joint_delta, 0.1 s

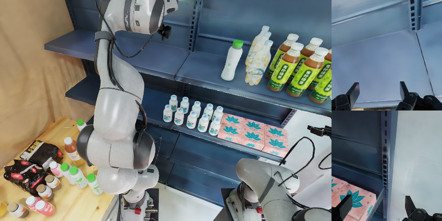R joints -18 -67 -56 -155 0 137 -65, 240 -657 413, 85 0 -53, 0 -100 0, 88. L joints -2 -26 -9 -86 0 101 17, 465 192 794, 65 -6 -75, -39 -88 -27, 71. Camera -352 166 1118, 71 -2 -71, -1 -100 2

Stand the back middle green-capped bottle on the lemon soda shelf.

L515444595403531511600501
